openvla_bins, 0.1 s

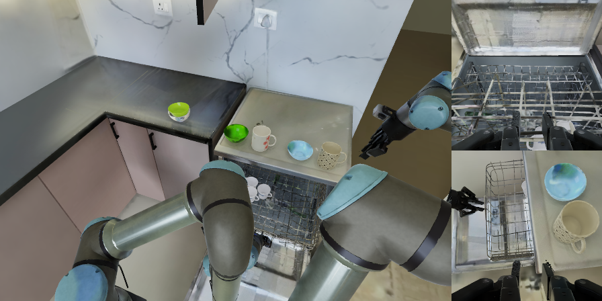R 482 8 902, -31 57 76, 46 -61 65, 26. L 142 367 1149, 26 6 96, -93 -25 26, 27. Camera 199, 0 -73 -69

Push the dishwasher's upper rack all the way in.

128 128 128 128 128 128 77 129 126 130 128 128 128 76
